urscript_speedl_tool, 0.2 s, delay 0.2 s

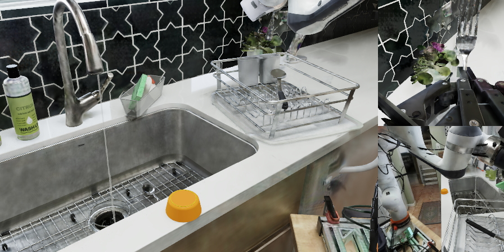R 275 195 1188, 26 36 89, 95 8 -31, 5. Camera 733, 0 46 89, 100 0 0

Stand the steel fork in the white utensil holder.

speedl(in_tool([-0.056, 0.022, 0.069, 0.20, 0.15, -0.03]), a=5)
rq_move(255)
